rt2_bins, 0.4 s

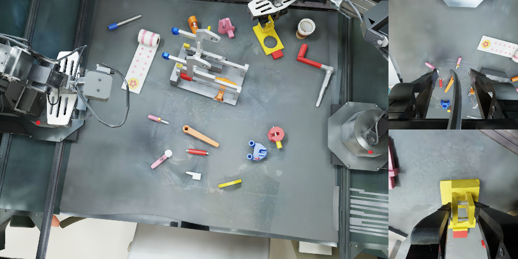R 330 -165 46, -2 -1 -100, 49 -87 0, 26. L -28 279 244, 1 -22 -97, 100 1 0, 49. Camera -196 22 919, 19 1 -98, 9 -100 1

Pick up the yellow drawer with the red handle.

0 128 128 135 127 127 128 255 128 128 128 128 128 128 42
